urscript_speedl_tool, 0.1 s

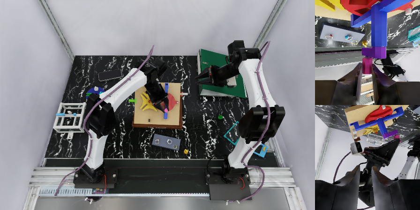R 178 688 533, -60 78 16, 6 24 -97, 20. L 29 795 453, 36 93 -11, 88 -29 37, 16. Camera 968, -1 86 51, 100 1 0

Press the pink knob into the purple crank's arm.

speedl(in_tool([0.000, 0.000, 0.000, 0.00, 0.00, 0.00]), a=5) # right
rq_move(195) # right
speedl(in_tool([0.022, -0.001, 0.013, 0.01, 0.07, 0.01]), a=5) # left
rq_move(255) # left
